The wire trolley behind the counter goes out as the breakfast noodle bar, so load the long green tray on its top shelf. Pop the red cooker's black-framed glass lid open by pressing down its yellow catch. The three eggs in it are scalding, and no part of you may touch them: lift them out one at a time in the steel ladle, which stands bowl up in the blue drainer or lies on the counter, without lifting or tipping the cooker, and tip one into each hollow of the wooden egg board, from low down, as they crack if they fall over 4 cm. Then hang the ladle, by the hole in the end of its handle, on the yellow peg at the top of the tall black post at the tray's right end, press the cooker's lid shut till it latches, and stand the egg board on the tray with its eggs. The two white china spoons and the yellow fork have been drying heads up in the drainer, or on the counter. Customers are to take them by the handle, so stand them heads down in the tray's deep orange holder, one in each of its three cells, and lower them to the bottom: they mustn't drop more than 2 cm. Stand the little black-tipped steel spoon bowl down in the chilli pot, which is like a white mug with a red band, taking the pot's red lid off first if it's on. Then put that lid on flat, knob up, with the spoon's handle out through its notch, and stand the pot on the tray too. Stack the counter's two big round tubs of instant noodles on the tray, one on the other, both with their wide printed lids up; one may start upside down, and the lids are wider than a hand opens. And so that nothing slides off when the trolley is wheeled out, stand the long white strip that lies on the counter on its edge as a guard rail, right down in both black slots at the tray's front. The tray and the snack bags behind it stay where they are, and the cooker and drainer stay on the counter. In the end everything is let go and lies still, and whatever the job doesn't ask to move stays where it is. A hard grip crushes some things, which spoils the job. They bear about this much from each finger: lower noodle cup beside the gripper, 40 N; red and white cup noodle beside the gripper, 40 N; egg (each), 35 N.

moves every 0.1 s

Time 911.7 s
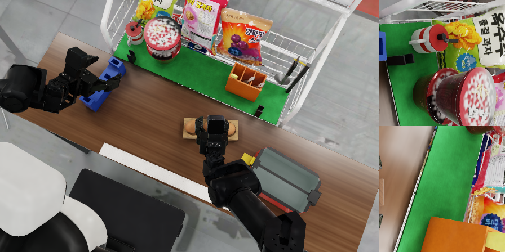C576 R521790329504567574600499496052e547688222 L442768368544564563581501442092e329715308

R501504504
R501502501500500500460
R501501500500500500460
R501501500500500500460
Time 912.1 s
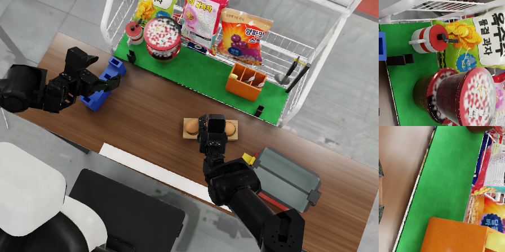C576 R521791330504567574600499496032e547688223 L442768368544564563581501442092e329715308

R500501500500500501469
R500501499500500500469
R500501499500501500469
hold
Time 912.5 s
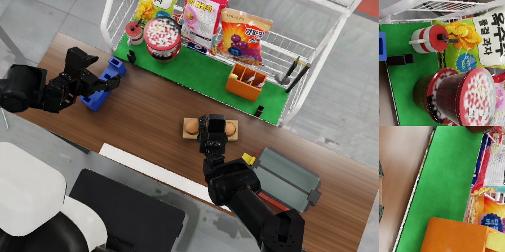C576 R521791330504567574600499495032e547688223 L442768368544564563581501442092e329715308

hold
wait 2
R500490499 L487493497499502501500
R499480498 L474486494498503501500
R499473501 L471483495499503501500
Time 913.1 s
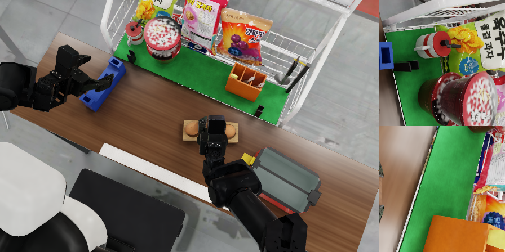C576 R521788328504568573600499495032e547686220 L435765366545565561580501440092e323709307

R495466499 L472484493499503501500
R493462492 L471484492499503501500
R491464490 L471484493499503501500
R488462493 L485491496
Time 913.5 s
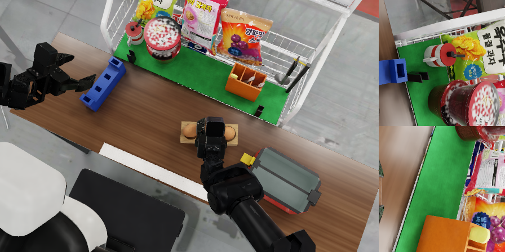C576 R519778324505568573600499495032e548682213 L425760363546567558578501437092e313698304

R487460494502501500490 L496497499
R488461496 L502500498
R487470513502504500490 L502500498
R487478529502509500490 L502500499
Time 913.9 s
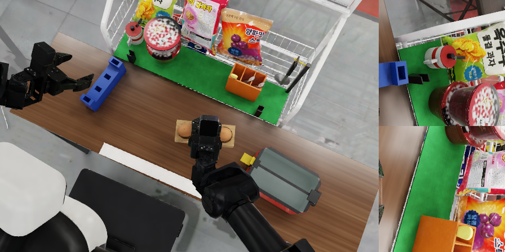C576 R515767323509569572599499488032e548680210 L423759364546567558578502437092e312697303

R486481533503507500490 L502500499
R491488533502507500490
R495495536501509500490
R493494538502508500490
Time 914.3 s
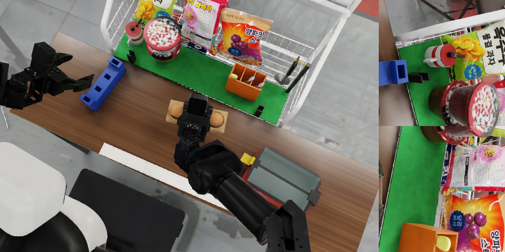C576 R510764336517568571597499477032e547680227 L424759363546567558577501437092e312697303

R495495537502509500490
R495496538502510500490
R494495537502508499490
R498502536502507499490
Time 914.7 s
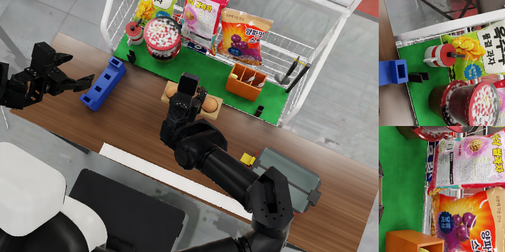C576 R508764349526568569594499466032e542683243 L424759363546567558577501437092e312697303

R501509536502506500490
R503511533501506500490
R506515529502504500490e484507525
R508518527502502500490
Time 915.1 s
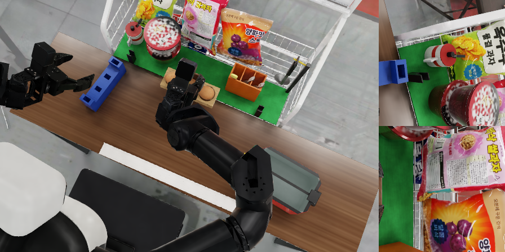C576 R507770360529567568592500460032e536687254 L424759363546567558577501437092e312697303

R512521521
R509511515
R507508512
R505509512
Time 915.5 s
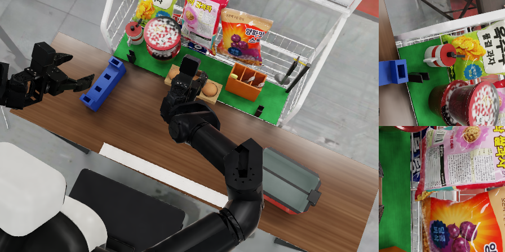C576 R510778366530568567591500460032e532690258 L424759363546567558577501437092e312697303

R505509511
R505507509
R504505509
R503503508
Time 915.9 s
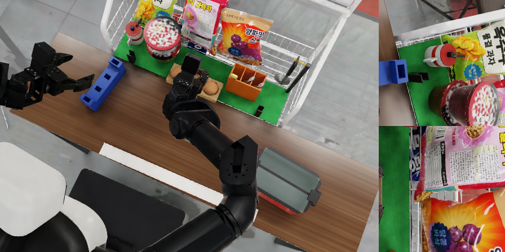C576 R511782369530568567591499459032e530692261 L424759363546567558577501437092e312697303

R503503507
R503502507
R503502506
R503501506
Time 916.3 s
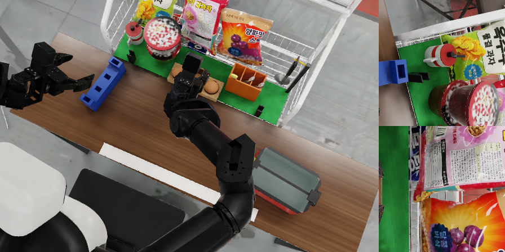C576 R512784371530568567591499459032e528693262 L424759363546567558577501437092e312697303

R502499504
R501498503
R500497503
R500496503
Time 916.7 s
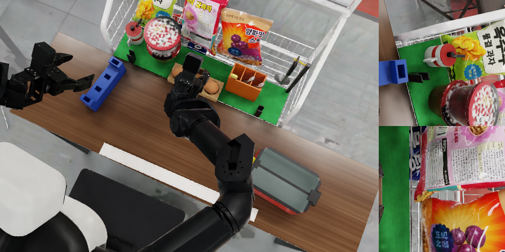C576 R512785371530568567591499459032e528694262 L424759363546567558577501437092e312697303

R501495503
R501496503
R501496503
R501496503
R501497503
R501498502
hold
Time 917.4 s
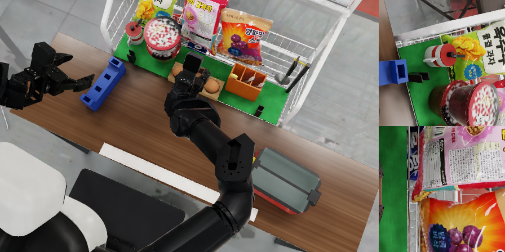C576 R512784371530567568591499459032e528694262 L424759363546567558577501437092e312697303

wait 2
R506500512
R510500522
R511499519
R511500515
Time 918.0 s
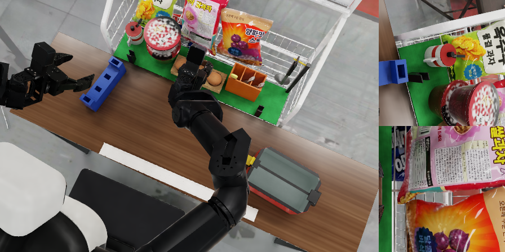C576 R515783378530567568591500460032e525694265 L424759363546567558577501437092e312697303

R509503513
R508502512
R507503509500501500490
R505504507
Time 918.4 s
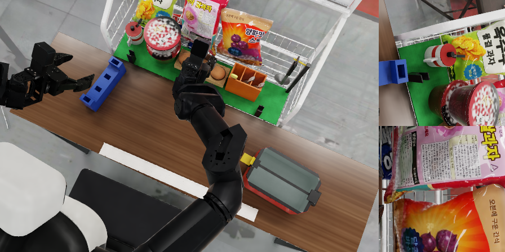C576 R518783383531566568591500459032e522694268 L424759363546567558577501437092e312697303

R502504503
R501506501
R501509501
R501510500
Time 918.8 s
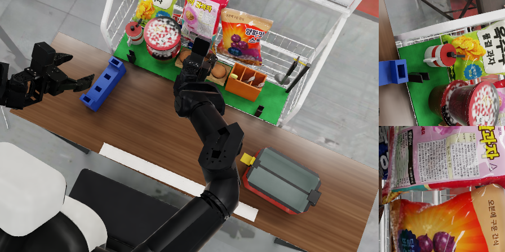C576 R519785385531566569591500459032e520695269 L424759363546567558577501437092e312697303

R501510498
R501510498
R499508497499501500517
R499505497499501500517
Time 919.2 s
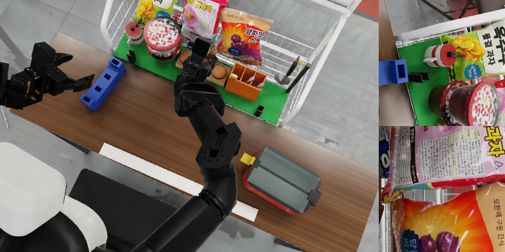C576 R519786386531566568591500458037e519696269 L424759363546567558577501437092e312697303

R499504498499500500515
R498505497498499500507
R499505496
R500505496
